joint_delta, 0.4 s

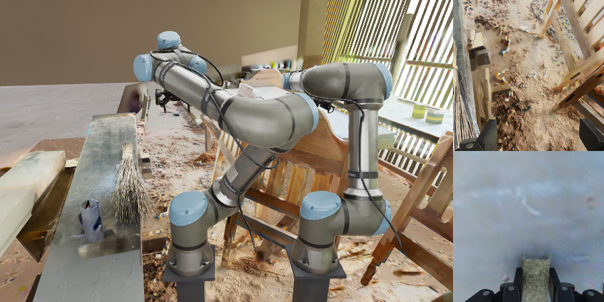R joints -92 -110 -78 -83 101 80, 627 -308 681, -2 17 -99, -99 -13 0, 30. L joints -45 -54 -110 -84 71 39, 379 271 853, 49 0 -87, 3 -100 2, 88. Camera -853 108 1151, 93 -2 -36, -3 -100 0

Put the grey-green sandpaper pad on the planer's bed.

R499502521476500499470
